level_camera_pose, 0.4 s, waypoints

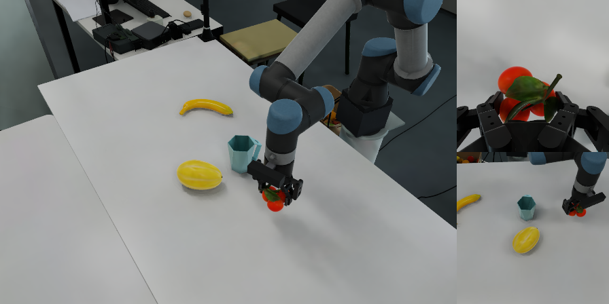R 127 861 717, 0 100 0, -82 0 57, 70. Camera 955, 0 70 72, 100 0 0
R532715429500600500418500557070

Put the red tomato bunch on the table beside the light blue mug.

R527729454500600500411500546030
